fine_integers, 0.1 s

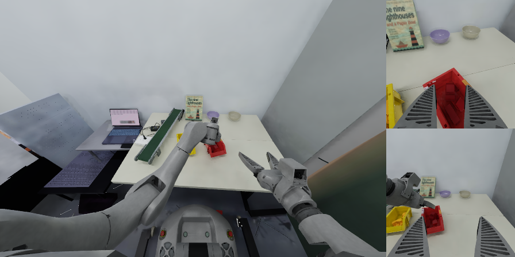R 356 -256 257, 94 0 -33, 0 -100 0, 119. L 602 -117 135, 67 -23 -71, -32 -95 1, 66. Camera 57 24 673, 76 0 -65, 0 -100 0
35595,-25606,25688,-25576,10,-18146,11887,60237,-11684,13548,27541,-4451,11396,6558

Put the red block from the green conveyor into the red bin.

35614,-25579,25691,-25576,8,-18147,11887,59607,-11354,13756,27541,-4455,11371,6786
